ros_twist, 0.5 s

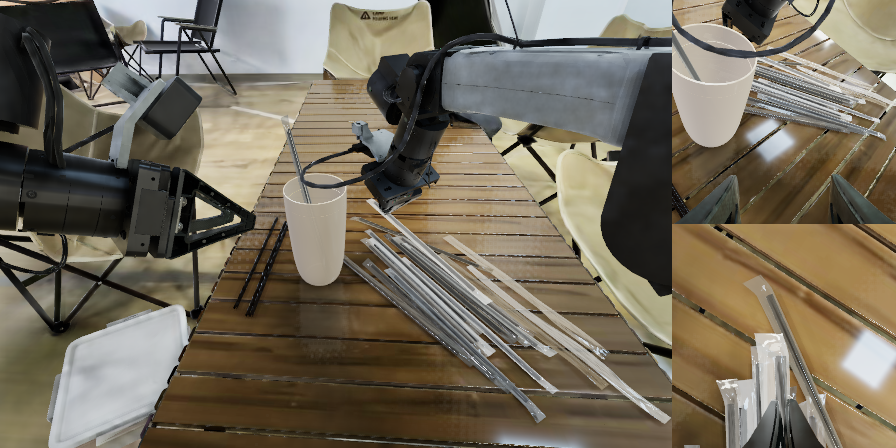R 503 0 63, 32 21 -92, 60 -80 3, 5. L 264 151 203, 54 -69 -49, -63 -71 30, 44. Camera 10 16 387, 80 11 -59, 12 -99 -2

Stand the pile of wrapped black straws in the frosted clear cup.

right_twist: {linear: {x: -0.080, y: 0.019, z: 0.114}, angular: {x: -0.01, y: 0.05, z: 0.07}}
right_gripper: {position: 0.003}
left_twist: {linear: {x: -0.014, y: -0.059, z: 0.012}, angular: {x: -0.40, y: 0.15, z: 0.14}}
left_gripper: {position: 0.045}
